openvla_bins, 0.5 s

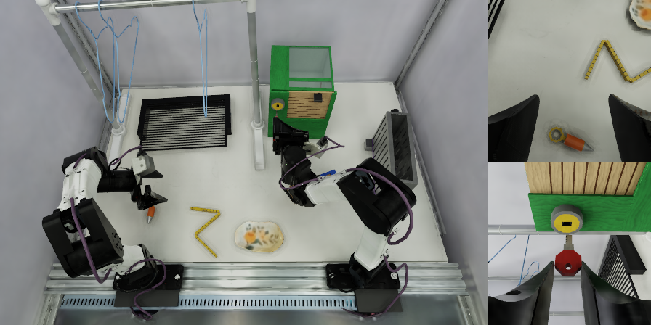R 103 -117 971, 5 -86 51, 6 51 86, 27. L -242 70 933, 86 0 52, 30 81 -50, 79. Camera 980, -4 -50 -87

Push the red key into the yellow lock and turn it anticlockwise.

128 128 128 128 127 128 0 128 128 128 127 128 128 232
